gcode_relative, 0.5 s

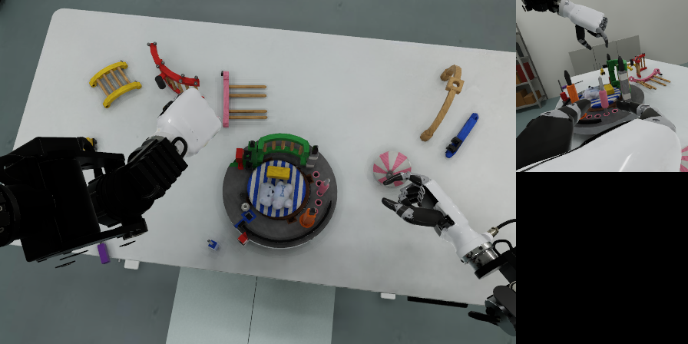R 372 -208 89, 19 98 9, 96 -17 -22, 29, tips -25 134 201, -32 180 214, -39 127 163, -60 130 156, -82 134 150. L 426 148 140, 7 22 -97, 80 -59 -7, 63, tips 27 103 189, 27 198 197, 37 127 148, 58 132 142, 80 136 135. Camera 184 -1 773, 29 4 -96, 9 -100 -1

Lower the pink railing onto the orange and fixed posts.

T1 G91 G1 X0.0 Y0.0 Z0.0 A0.0 B0.0 C0.0 S34.5
T2 G91 G1 X-45.2 Y-85.2 Z3.1 A3.7 B-4.4 C-21.9 S68.9
